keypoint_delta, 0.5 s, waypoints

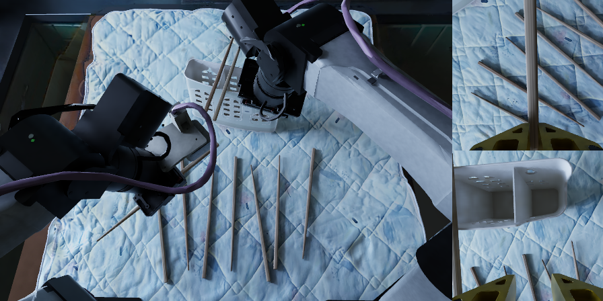R 59 507 345, -3 93 37, 96 14 -26, 24. L -92 507 201, 31 91 27, 63 2 -77, 5. Camera 698, -2 90 44, 100 2 0

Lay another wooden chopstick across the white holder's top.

R513547381478493504489496519 L540484631465504523460506501
